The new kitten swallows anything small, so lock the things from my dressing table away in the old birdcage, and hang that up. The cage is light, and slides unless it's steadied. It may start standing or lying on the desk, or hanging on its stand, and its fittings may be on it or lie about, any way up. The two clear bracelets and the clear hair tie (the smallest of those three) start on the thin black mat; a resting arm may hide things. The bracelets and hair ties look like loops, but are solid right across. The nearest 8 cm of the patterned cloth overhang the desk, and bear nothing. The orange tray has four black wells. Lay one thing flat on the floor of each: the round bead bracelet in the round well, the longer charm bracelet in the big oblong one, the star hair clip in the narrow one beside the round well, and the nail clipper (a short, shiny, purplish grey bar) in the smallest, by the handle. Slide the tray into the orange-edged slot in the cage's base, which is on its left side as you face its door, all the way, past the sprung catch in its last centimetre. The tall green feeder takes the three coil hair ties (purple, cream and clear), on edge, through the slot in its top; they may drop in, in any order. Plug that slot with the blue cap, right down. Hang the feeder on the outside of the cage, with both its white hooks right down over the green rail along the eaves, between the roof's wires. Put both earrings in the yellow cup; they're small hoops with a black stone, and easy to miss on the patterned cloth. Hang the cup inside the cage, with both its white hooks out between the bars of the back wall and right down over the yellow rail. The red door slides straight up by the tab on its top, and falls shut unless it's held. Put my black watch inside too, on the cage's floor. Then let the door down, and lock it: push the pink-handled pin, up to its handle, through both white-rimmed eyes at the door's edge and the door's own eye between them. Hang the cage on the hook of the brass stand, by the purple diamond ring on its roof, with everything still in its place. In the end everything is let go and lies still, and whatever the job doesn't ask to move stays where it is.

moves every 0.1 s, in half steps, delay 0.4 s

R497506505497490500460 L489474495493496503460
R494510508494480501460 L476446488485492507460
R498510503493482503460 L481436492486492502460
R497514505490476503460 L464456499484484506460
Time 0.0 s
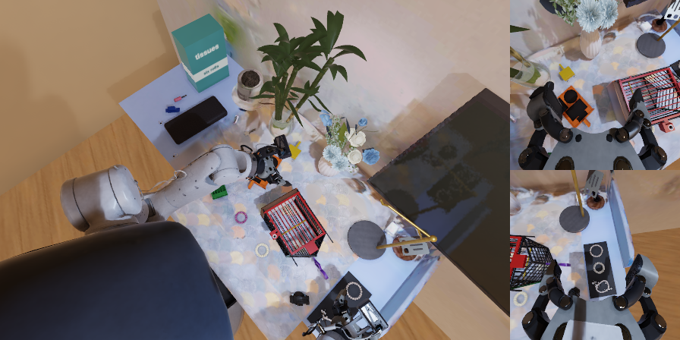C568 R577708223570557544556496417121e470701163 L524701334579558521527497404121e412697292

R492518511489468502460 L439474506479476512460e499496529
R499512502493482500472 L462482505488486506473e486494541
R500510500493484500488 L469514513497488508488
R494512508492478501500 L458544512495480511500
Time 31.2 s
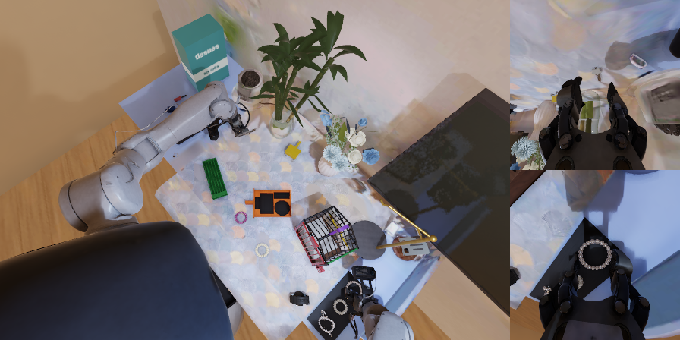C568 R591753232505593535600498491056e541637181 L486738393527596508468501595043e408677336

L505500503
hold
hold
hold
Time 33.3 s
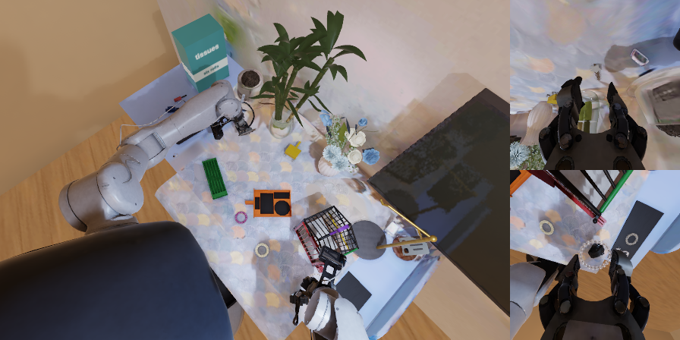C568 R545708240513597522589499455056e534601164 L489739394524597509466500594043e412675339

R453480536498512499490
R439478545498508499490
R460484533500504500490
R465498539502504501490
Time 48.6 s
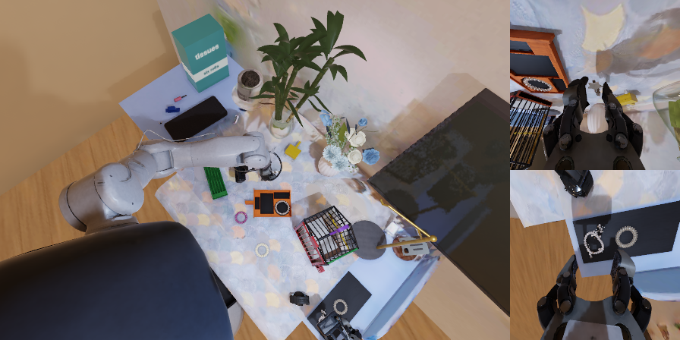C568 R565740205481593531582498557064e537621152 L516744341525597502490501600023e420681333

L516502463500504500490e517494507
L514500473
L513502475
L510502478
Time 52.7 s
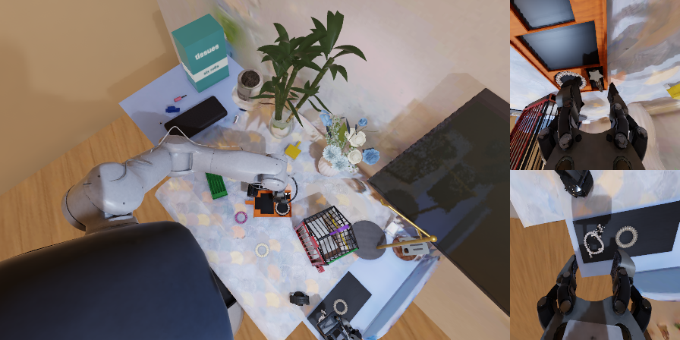C568 R565740205481593531582498557064e537621152 L529747320514599498519499598045e440676333

L521504498504514508500
L511516498502506504500
L503516502e513486502
L501508498e506484512
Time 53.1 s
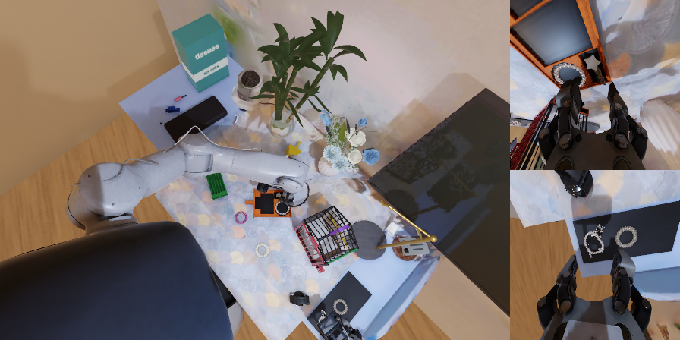C568 R565740205481593531582498557064e537621152 L534746318502600499536500593045e453672331

L495504504
L490504503
L488502499
L487500498
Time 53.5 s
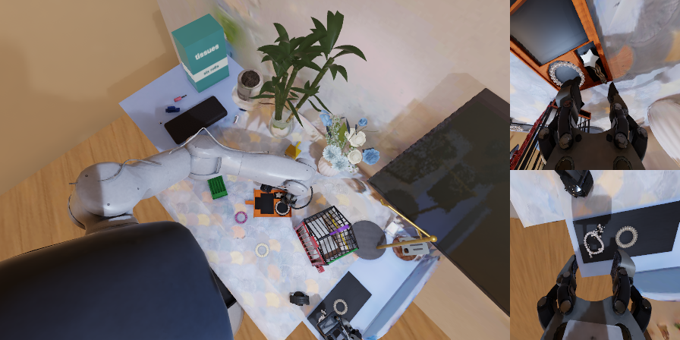C568 R565740205481593531582498557064e537621152 L536749317499600500540500592045e458670329

L487500498e493484520
L494500498e499484516
L501498506
L503498502
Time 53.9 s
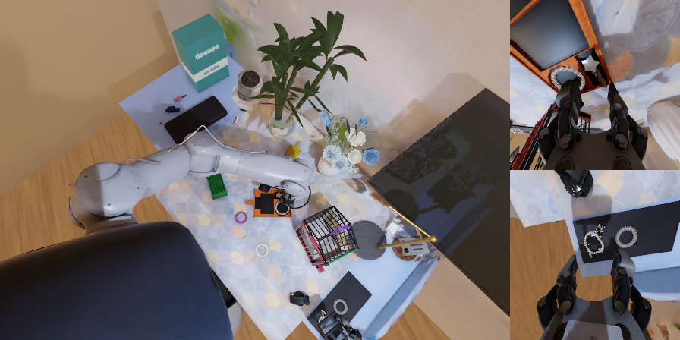C568 R565740205481593531582498557064e537621152 L534749318499600501540499592045e457669331

hold
hold
R495520504 L508490503
R491540506 L513484506
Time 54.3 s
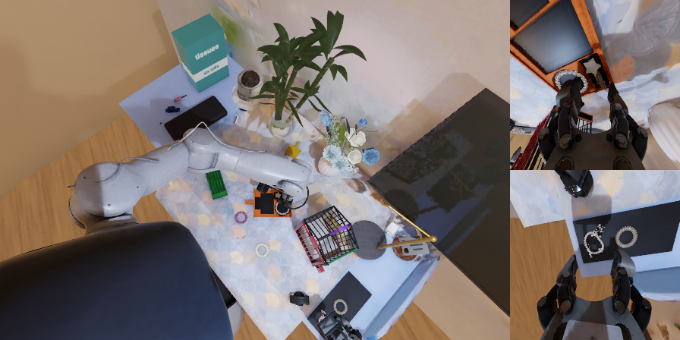C568 R565740205481593531582498557064e537621152 L532749318499600501540500592045e457667333

R486546510499502502500 L503462517500506500488
R488542514 L489444526502512501488
R491538513 L477460547504518501492e478460546
R493534510 L468486556506524502500e473462545
R493528510 L460498560509524504500
R495514507500500500469 L463498557506522502500
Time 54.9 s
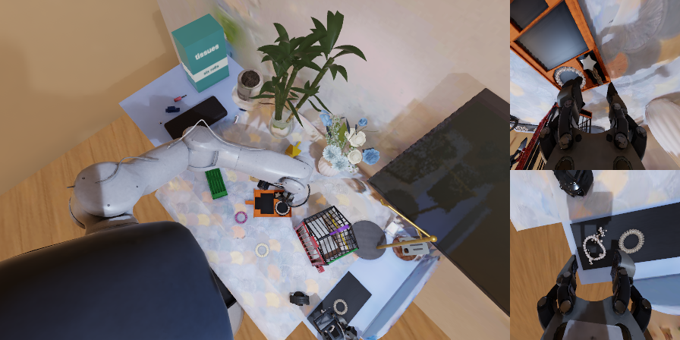C568 R564747206481593531583498556064e538625154 L532745320498600501543500590038e456665335

R498504503500500500469 L461498558506524502500
R499500502501500498481 L463498557508522503500
R499502502501500498487 L463498552506524502500e472470527
R500502500500500500487 L461498556506526502500e469468527
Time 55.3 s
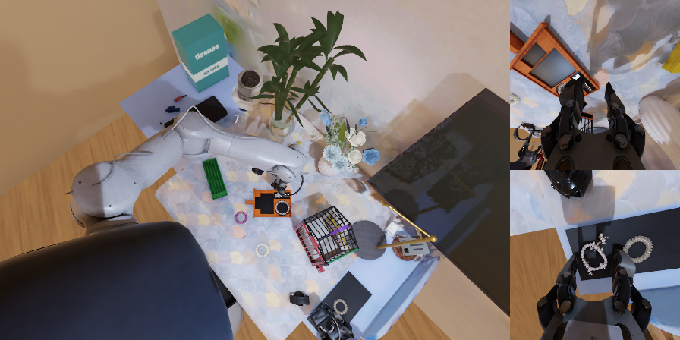C568 R563753208481593530583498556052e539629158 L525741331498600506559497581033e450658343

R498502499500500500487 L460498560509522504500
L462498554507522505500
L461498556505526503500
L463498557506522502500
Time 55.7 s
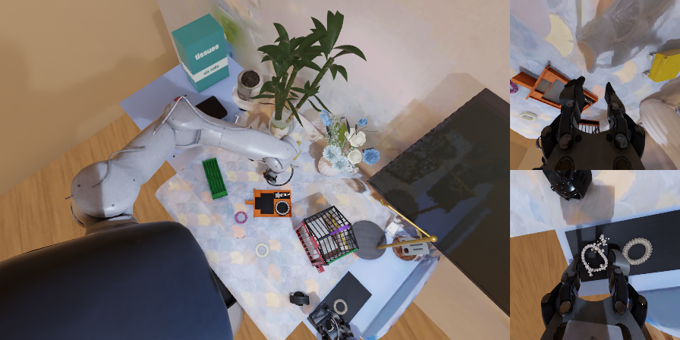C568 R563753209482593531583498556046e539629158 L516741343497599511573494568033e444654348

L461498556508522503500
L458498556507524505500
L460500553505522503500
L460500553505522503500e472470515
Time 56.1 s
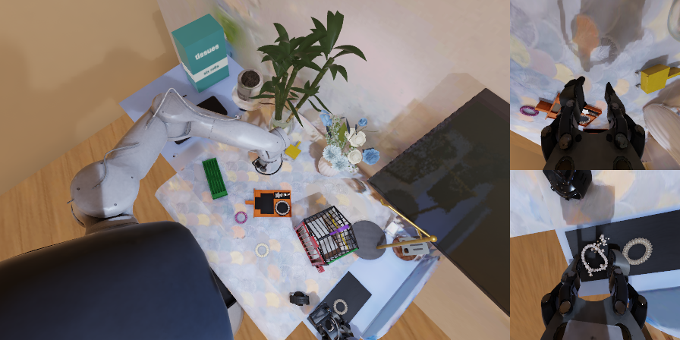C568 R563753209482593531583498556046e539629158 L509741353497599516583493556033e437651352

L457500555507526505500e474466513
L460496557508524503500
L461498556507522505500
L460498557507524505500
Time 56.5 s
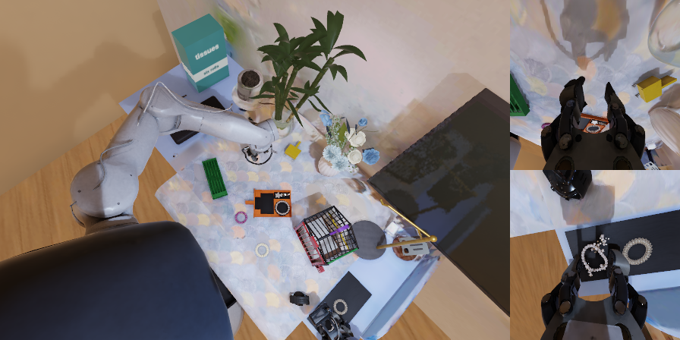C568 R563753209482593531583498556046e539629158 L500741366499598520592493538033e430647355

L461498556506522502500
L460498557508522503500
L459498559507524505500e481470506
L462498554505522503500e485470504
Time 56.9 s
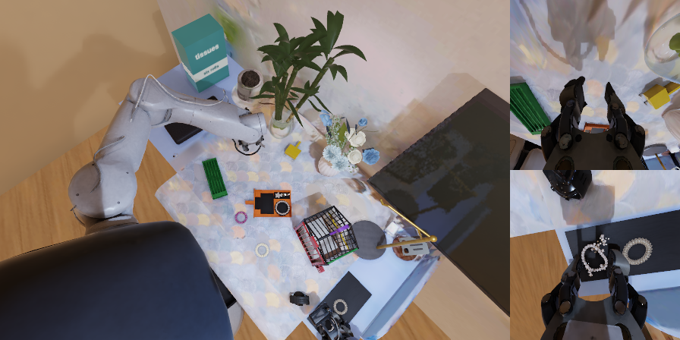C568 R563753209482593531583498556046e539629158 L492741377501597525598494520033e424641357

L461494558508522503500
L465496554508520503500
L466498549505516503500
L476498534503514502500
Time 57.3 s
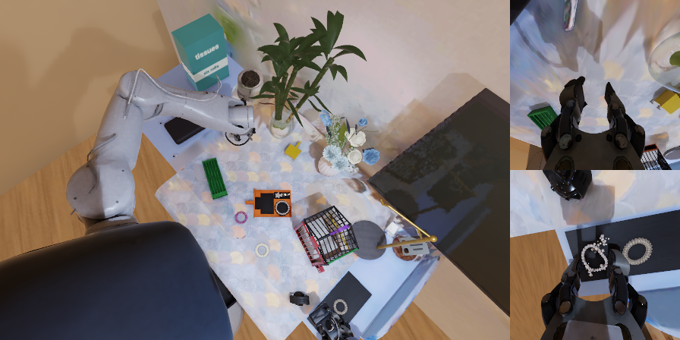C568 R563753209482593531583498556046e539629158 L484741389504596529600496502033e420637358

L479498529503510502500
L484498523503510502500
L485498521504508501500
L489498516503506500500
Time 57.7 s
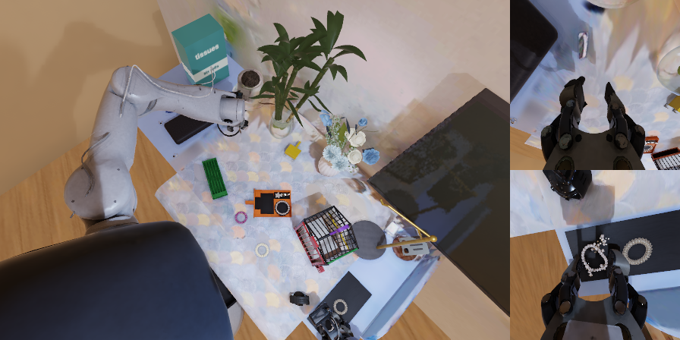C568 R563753209482593531583498556046e539629158 L478740398506595532599498488033e416634358

L491500513
L494500513500504500500
L494498513502506501500
L491498513
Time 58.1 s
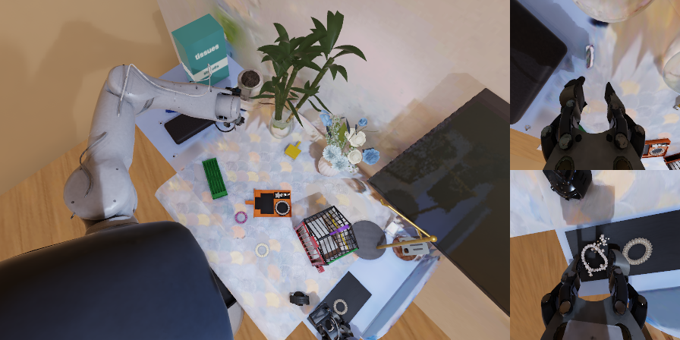C568 R563753209482593531583498556046e539629158 L475740402507594533598499483033e415633358

L495498511500504500500
L497500508
L498500503
hold
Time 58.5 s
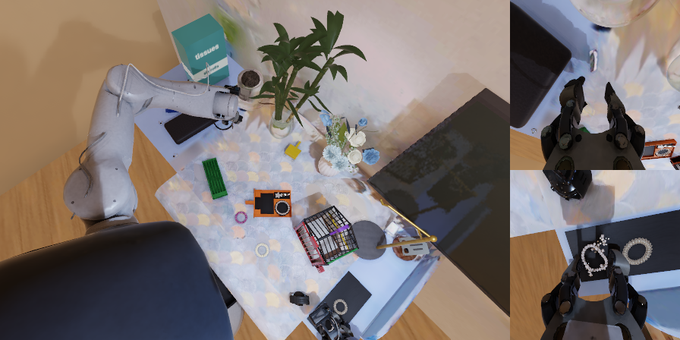C568 R563753209482593531583498556046e539629158 L473740405508594534598499479033e414632358

hold
hold
hold
R498466503
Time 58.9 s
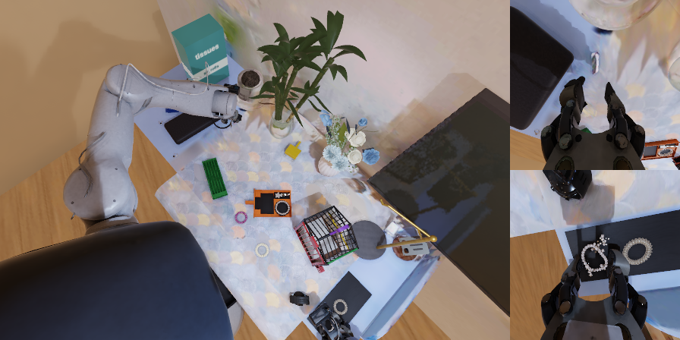C568 R563753209482593531583498556046e539627157 L473740406508594534598499478033e414632358

R494432505
R483410532504510498490
R468406553503516495490
R451414573505514496490
R448424585505514496490e489472485
R452446576504512498490e495488497
R457462568506510499490
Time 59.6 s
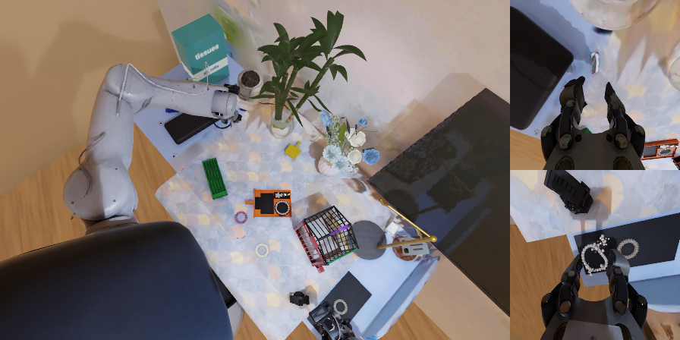C568 R558739213485594531586497551046e537620153 L473740406508594534598499478033e414632358

R462472561503508500490
R472480544500504500490
R473486545501504498490
R468488556501508498490e510508527
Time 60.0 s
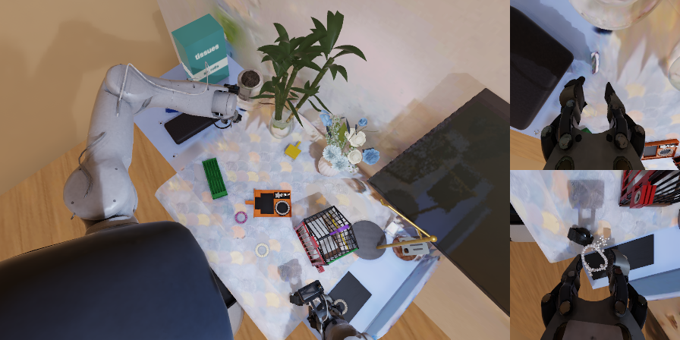C568 R550728226489593534591495542046e535615152 L473740406508594534598499478033e414632358

R457488565500508500490e513512534
R468494546
R470498547502504501490
R467502557503508500490
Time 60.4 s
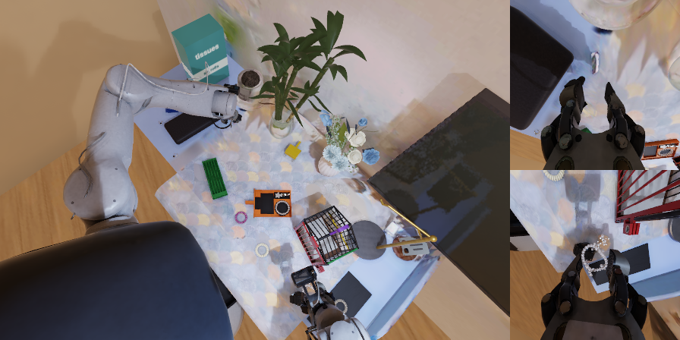C568 R544724238493593535593494536046e537613157 L473740406508594534598499478033e414632358

R460502567503508500490
R468504546
R471506545499502502490
R473510557500508500490
